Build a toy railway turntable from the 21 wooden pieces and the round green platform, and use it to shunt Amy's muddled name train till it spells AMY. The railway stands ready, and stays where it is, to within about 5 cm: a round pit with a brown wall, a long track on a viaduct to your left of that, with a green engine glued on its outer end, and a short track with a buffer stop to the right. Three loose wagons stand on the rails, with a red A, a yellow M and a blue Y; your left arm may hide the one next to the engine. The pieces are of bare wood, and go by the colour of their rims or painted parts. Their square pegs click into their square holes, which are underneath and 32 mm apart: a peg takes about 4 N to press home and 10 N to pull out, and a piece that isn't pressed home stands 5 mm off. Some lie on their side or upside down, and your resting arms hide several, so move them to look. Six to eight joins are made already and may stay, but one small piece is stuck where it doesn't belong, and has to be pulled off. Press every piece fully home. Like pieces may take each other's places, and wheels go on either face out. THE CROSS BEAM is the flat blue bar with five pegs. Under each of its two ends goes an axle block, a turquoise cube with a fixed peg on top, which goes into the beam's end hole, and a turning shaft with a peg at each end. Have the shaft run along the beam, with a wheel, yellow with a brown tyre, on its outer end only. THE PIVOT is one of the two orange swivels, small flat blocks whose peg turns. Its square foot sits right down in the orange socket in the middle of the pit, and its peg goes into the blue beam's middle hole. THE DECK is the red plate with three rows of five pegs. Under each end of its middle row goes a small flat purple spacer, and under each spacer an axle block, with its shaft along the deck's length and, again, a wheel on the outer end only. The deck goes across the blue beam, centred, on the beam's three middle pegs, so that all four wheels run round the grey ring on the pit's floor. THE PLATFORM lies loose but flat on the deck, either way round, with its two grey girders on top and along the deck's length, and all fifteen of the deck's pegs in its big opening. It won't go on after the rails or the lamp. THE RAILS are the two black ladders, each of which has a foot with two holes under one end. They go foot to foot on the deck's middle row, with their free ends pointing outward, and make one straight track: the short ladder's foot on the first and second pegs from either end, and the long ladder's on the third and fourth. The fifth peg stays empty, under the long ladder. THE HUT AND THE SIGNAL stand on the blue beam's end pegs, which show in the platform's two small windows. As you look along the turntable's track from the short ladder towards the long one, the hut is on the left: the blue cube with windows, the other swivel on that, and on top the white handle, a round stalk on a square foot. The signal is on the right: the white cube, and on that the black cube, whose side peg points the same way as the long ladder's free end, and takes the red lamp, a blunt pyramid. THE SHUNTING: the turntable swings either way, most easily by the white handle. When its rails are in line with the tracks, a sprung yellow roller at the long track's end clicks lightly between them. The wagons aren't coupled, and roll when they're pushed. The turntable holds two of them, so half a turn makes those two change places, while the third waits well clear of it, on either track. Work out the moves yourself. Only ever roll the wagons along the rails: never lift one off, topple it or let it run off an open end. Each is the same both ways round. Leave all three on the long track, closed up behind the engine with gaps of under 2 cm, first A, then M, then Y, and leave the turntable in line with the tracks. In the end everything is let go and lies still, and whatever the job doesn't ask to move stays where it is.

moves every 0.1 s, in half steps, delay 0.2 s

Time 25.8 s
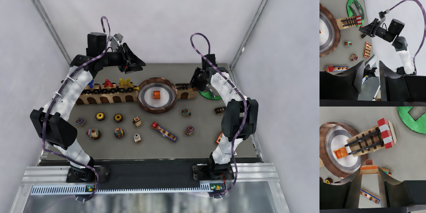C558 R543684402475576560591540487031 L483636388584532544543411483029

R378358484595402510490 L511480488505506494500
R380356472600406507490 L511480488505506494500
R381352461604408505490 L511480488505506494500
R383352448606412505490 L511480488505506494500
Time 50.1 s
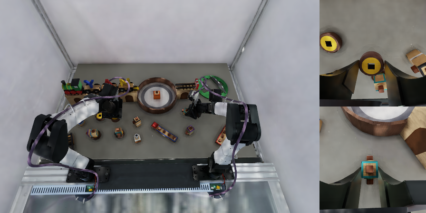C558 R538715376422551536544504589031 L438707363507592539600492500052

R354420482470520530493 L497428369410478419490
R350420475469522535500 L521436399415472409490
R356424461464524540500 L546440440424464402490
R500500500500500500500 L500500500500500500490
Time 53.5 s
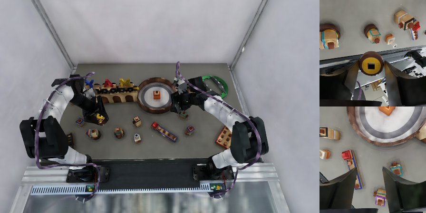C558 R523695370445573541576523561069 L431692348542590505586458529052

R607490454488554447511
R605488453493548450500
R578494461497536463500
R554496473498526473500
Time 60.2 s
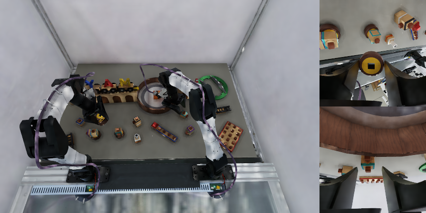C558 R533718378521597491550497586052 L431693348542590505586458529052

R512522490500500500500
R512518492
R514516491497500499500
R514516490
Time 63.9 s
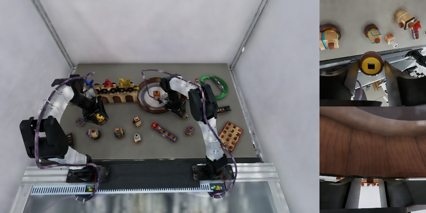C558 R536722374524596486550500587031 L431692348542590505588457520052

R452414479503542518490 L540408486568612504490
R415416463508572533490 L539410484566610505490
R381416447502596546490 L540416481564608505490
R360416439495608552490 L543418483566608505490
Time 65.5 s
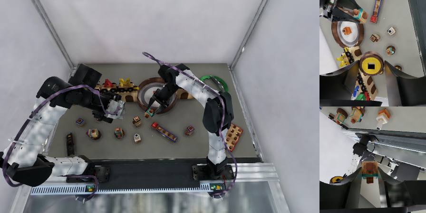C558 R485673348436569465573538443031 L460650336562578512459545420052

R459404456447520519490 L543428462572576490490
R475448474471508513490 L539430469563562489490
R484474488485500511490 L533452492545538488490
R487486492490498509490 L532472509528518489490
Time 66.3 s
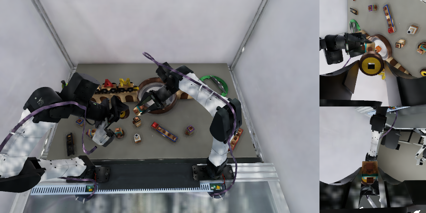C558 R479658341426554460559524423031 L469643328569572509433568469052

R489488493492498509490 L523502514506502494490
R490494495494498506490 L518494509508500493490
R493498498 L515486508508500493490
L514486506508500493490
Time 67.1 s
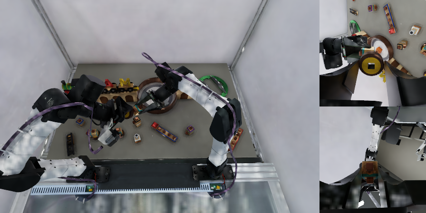C558 R478656340424549457559524423031 L472645330570571509434569471052

R501504502 L503496503
hold
hold
hold
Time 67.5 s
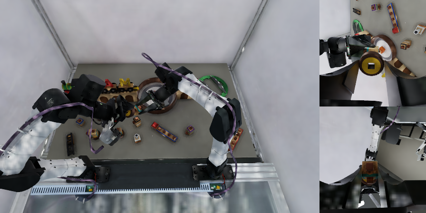C558 R478656340424549457559524423031 L473644330571570510435571472052

hold
hold
hold
L499500498
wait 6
L504502501499500503490
L509506501
L513508502497500503490
L509506503
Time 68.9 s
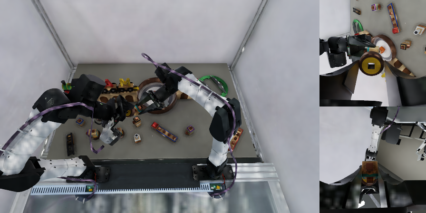C558 R478656340424549457559523423031 L473644330571570510435570472052

L506504506
L504500505
L503498503
L501496504
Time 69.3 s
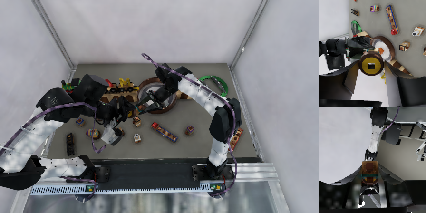C558 R478656340424549457559523423031 L474646330570571508434569470052

L501496504
L501496502
L503496501
L503496501
L503496501
L501496502
hold
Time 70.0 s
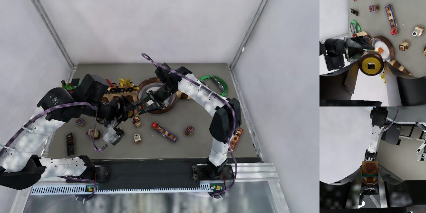C558 R478656340424549457559524423031 L474645331570571509434569470052

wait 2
L499498503
R500500500 L499500504
L502504508499500503490
L505510509497500503490
L507516510495502506490
L510516512494502506490
L507516510495500504490
L504510511
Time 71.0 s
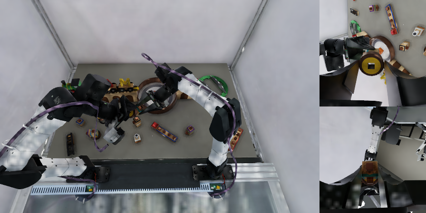C558 R478656340424549457559524423031 L475647331569572508433567470052

L500506508
R499498496 L500506506500500500490
R499498496 L500508506
R499498496 L500510508501500502490
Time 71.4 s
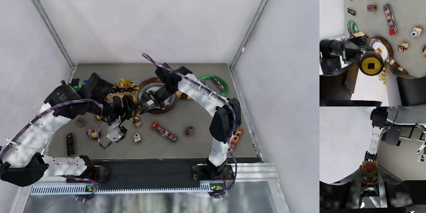C558 R478657340424550458559524423031 L476648333568573507432566468052

L501512510
R499498496 L501514510
L502508508
L503504503502502499490
L502500499
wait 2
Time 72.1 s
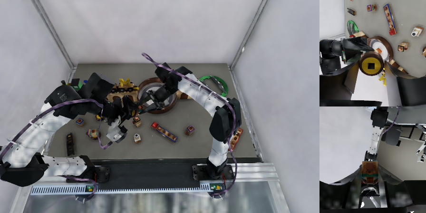C558 R478657340424550458559524423031 L476648333568573508432566468052

hold
hold
hold
R497472482497494509490 L504518513501500504490
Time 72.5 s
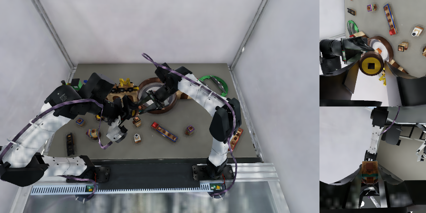C558 R478656340424549457559524423031 L476648333568573507432566468052

R494446466491490519490 L508534527501498510490
R494446468493490519490 L510532524501498510490
R495422456490484528490 L508540531500496515490
R494398441487480540490 L506546538501494516490
R497398442489480539490 L506546538501494516490
R497400444488480537490 L505546536501494516490
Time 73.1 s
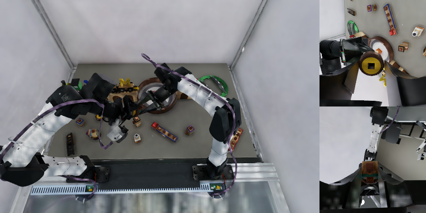C558 R477656339424548456559524423031 L476649333568573507432566468052

R497400444488480537490 L505544536501494516490
R498422459492486528490 L504536528502496512490
R499440469494488521490 L505528522501496510490
R499454475495492516490 L505522517500498508490
R498464482498494513490 L504518513502498506490
R498464482497494511490 L504518513502498506490
R500472485499496509490 L504514511
R501478489498496507490 L504514511502498506490
R502484493499498504490 L503512510501500504490
R503490495501498502490 L502510508
R504494499500500500490 L502508508
R504500501501500497490 L504508507
R504504505 L504506505501500502490
R504506505501502496490 L502506506
R504504505 L504506505
R504504505 L504506505
R504504505 L504506505
R504504505 L504506505
R504504505 L504506505
R504504505 L504506505
R504504505 L502506506
R504504505 L502506506
R501502504 L501504504
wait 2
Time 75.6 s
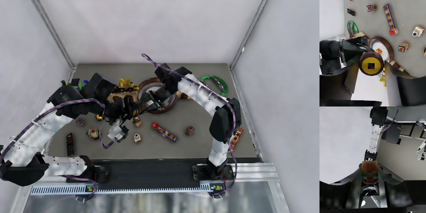C558 R478656340424549457559523422031 L477650333567574507431566469052

hold
hold
hold
hold
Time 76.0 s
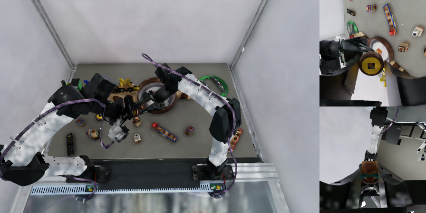C558 R478657340424549457559523422031 L477650334567574507431566469052

hold
hold
L499500498500500500514
L501500497499500498513
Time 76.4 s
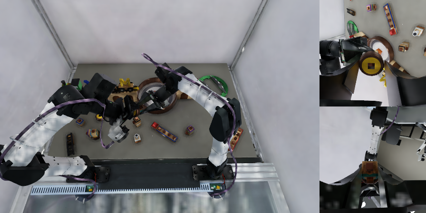C558 R478657340424550457559523422031 L477650334567574507431566469052

L498502494498502501512
L498504486494504502500
L485496479492506502500
L474488477490506503500
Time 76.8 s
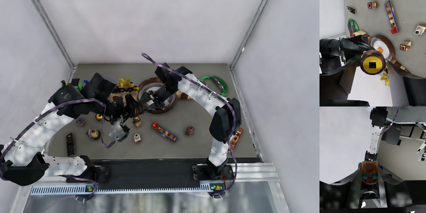C558 R478657340424550457559522422031 L477649335567573509432566470064

L465478475490506503500
L462468472490506501500
L462466472487502500500
L462468472482496497500
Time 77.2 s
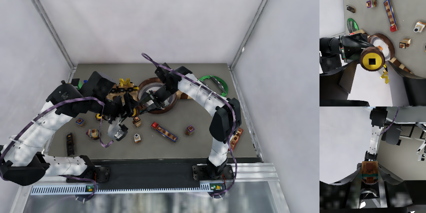C558 R478657340425550457559522422031 L474647336566574511431566470064

R503506501501500497490 L439474500470460491500
R504512501503500495490 L415482531460424485500
R479488521534498489490 L395490541452400479500
R457466543564496484490 L388492537450390474500
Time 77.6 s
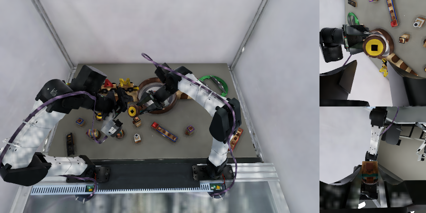C558 R478657340425550457559523423031 L467643340566573517438566458064

R438486538596492472490 L389494526453388469508
R443528518612492461490 L391494519456386467508
R466592498611496445490 L397500511459386462511
R480620504613500438490 L400508510460386460506
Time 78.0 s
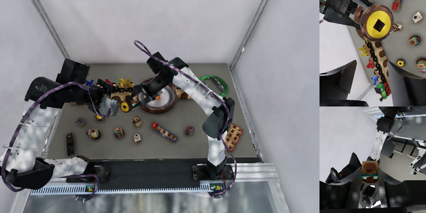C558 R468650342428565474564547440031 L450643349558572538479558421071

R500618521620502440490 L403516505464384457509
R516608533625504442490 L408522501465384454505
R535584537629504450490 L413528498470384451507
R540564542633504455490 L417528496476384449500
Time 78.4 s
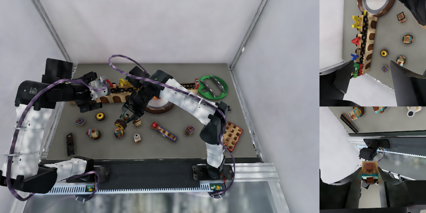C558 R463671334453588503584545470031 L433645352542572555534544417081

R552550547634506460490 L419532496483384447500
R559538549636508466490 L423532495487386445500
R571528545638512472490 L425536494494388445500
R580516540640514480490 L427536493498390446500
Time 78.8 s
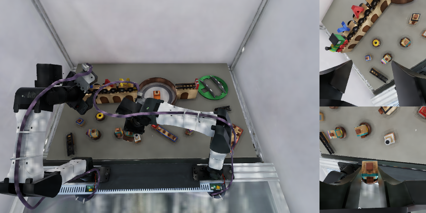C558 R469686329472584546595531502031 L419652352522572566581524446084

R598518532636516487490 L438538490502406453500
R616524523632516493490 L448534487505420461500
R620548521600512492490 L472518490505450475500
R611564520572510490490 L489504493504476486500
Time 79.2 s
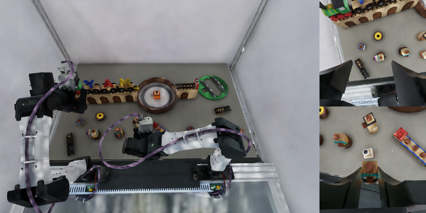C558 R483701326477552583597508522031 L407660350503572569600505491084

R568526525546512500490 L501494497504490492500
R537496526533514506490 L503494497503496495500
R518474524526512511490 L503496497503496495500
R515468522524512509490 L503496497503498495500
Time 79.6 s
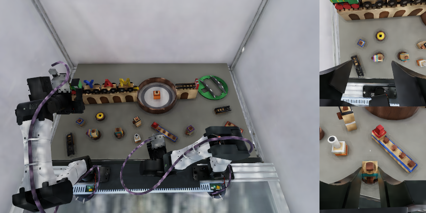C558 R495713326478535591597495525031 L405661350498571570600501501084

R521474521521512506490 L505496496503498495500
R527478521520512502490 L505496496
R527480519519512500490 L505496494
R522480516517510501490 L505496496
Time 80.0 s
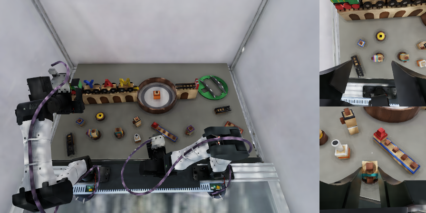C558 R495711327478531592597498524031 L405661350498571570600501502084

R512480513513508502490 L503498497
R509484510509506503490 L504500499
R504488505505504503490 L504502499
R501492502
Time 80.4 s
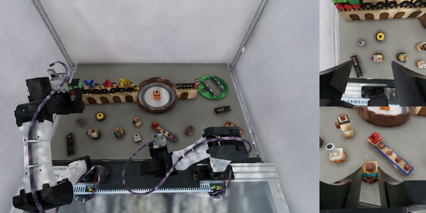C558 R497710328481525595598495520031 L405661349498570571600500503084

hold
hold
hold
hold
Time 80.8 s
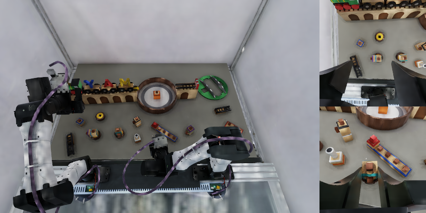C558 R498709329482523596598496519031 L406661350499570571600499503084

hold
hold
R496500499
R491508497498500507490
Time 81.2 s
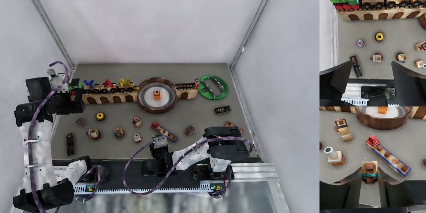C558 R498709329483524596598495519031 L406661350499570571600499503084

R486516496499500509490
R484520497499500511490
R484524497499500511490
R491528497
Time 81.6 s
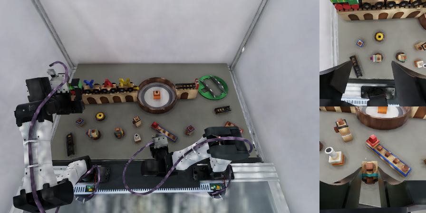C558 R497709329482523596598498519031 L406661350499570571600499503084

R497532497500500500490
R503534497
R508532498500500494490
R510524497500498494490
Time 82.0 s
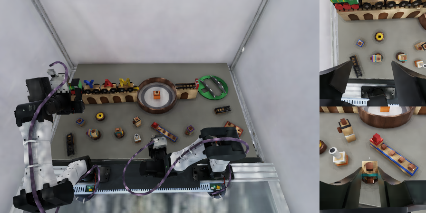C558 R495711328482523596598501518031 L406661350499570571600499503084

R508518498501498496515
R508518498501498496515
R510518499500498494513
R512518498501498491500
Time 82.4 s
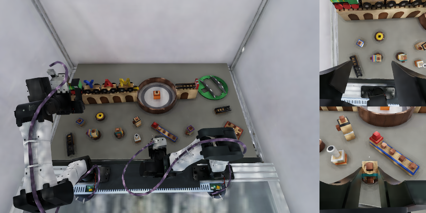C558 R495712328482523596598502518043 L406661349499570571600499503084

R512518498501498491500
R508514498500498494500
R504508499
hold
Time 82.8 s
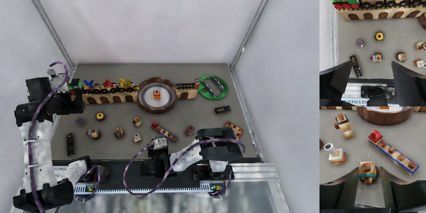C558 R496714328482523595598500519045 L406661349499570571600499503084

hold
hold
hold
R507498496499502498500
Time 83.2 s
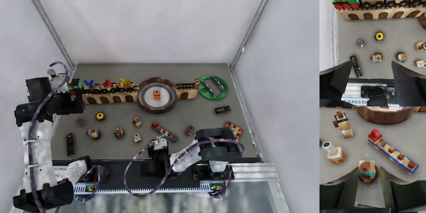C558 R497714328482523595598499519045 L406661349499571571600499503084

R514494491501502496500
R515490487
R508480485
R500472487
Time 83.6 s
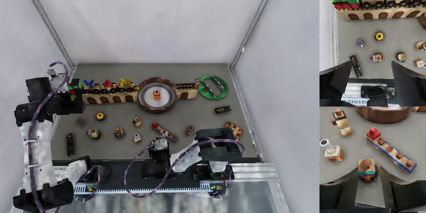C558 R499715327482524595598496520045 L406661349499571571600499503084

R498466488502504506500
R498466488502504508500
R498464488502504508500
R498462488502504508500
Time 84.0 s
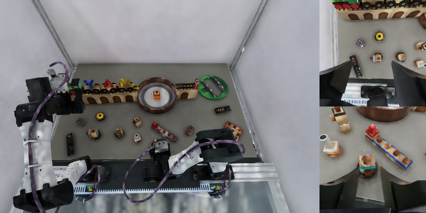C558 R499714325482525595598494520045 L406661349499571571600499503084

R500462487502504508500
R502464487504504505500
R505464488504504505500
R513468488503504495500
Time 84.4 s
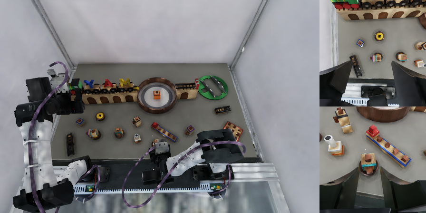C558 R499711322482526595598497519045 L406661349499571571600499503084

R521472487502502487500
R519458481488506460500
R514444477470510438500
R505442484446514420500
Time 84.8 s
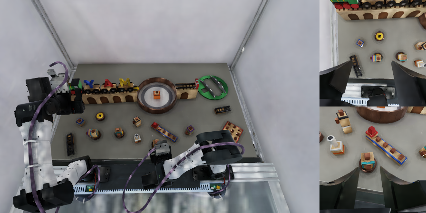C558 R501708320483526595598491519045 L406661349499571571600499503084

R513452494429516407500
R529476514417510400500
R529492518405502402500
R522506523394486416505
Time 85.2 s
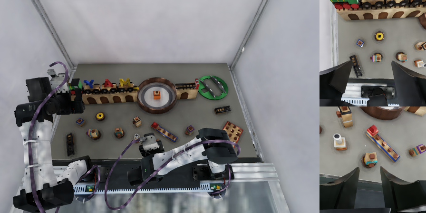C558 R495699319501551586593468517045 L406661349499571571600499503084

R511508528384476431505
R499516544381458455506
R486518557380446477500
R480528584387430501500
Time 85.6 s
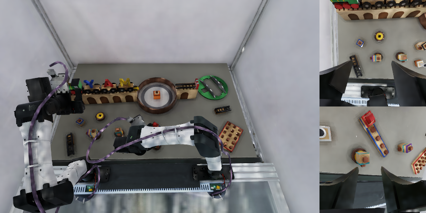C558 R495700329523580555579452538049 L406661349499571571600499503084

R468532606396418524500
R483540608420432533500
R494540602442448537500
R492524557465466530500
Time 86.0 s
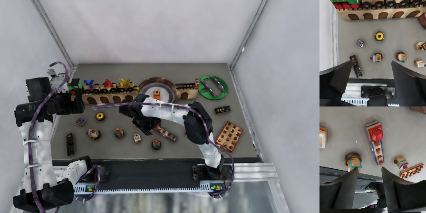C558 R496706347515598516565478573051 L406661349499571571600499503084

R479504519478476524500
R468488497488484521500
R469482493491490518500
R473484494492494515500
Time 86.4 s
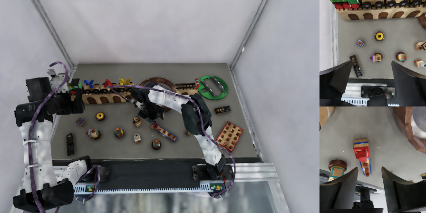C558 R499711355508600504557492582051 L406661349499571571600499503084

R475484495493498513500
R479486494495500510500
R489494493495500506500
R498500492
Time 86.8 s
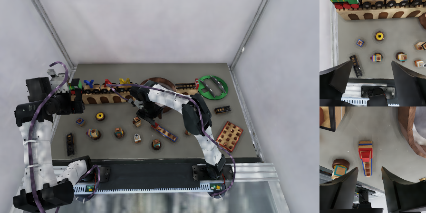C558 R496709356502600503555496583051 L406661349499571571600499503084

R500502494
R503502497
R504502499
R504502499
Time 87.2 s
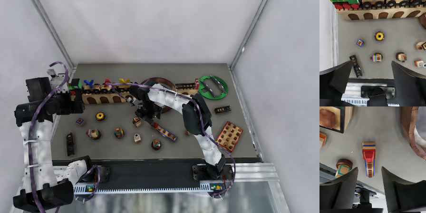C558 R495709355500600502555498584051 L406661349499571571600499503084

R504502499
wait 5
R495520504501500502500
R488534508503500503500
R486540509
R489546505
R493542504
R497536503
